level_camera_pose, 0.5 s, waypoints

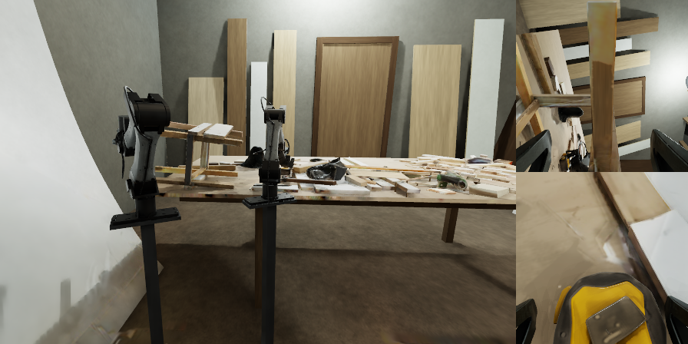R 158 289 1548, 26 64 73, 94 1 -34, 98. L -465 76 1112, 5 -9 99, 11 -99 -10, 74. Camera 333, 0 20 98, 100 -1 0
R540572637526564573594501466098 L384519528505491599511401490074

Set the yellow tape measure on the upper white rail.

R540574636527565571594500465098 L384519528505491599511401490075
